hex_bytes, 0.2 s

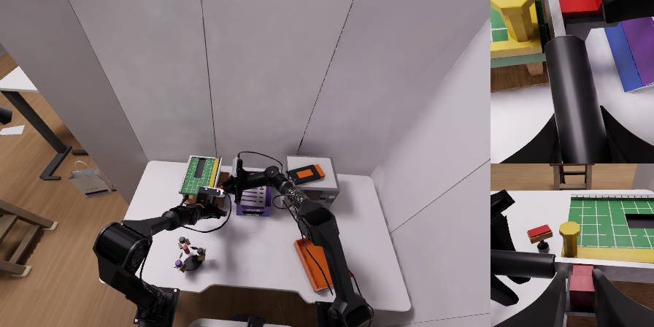R -81 829 522, -91 42 2, 2 0 100, 19. L -116 870 452, 28 80 54, 95 -16 -26, 22. Camera 972, 1 79 62, 100 -2 0

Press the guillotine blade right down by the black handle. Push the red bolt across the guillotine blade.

81980E837800800800DAC7FD7FF802800800800D1B
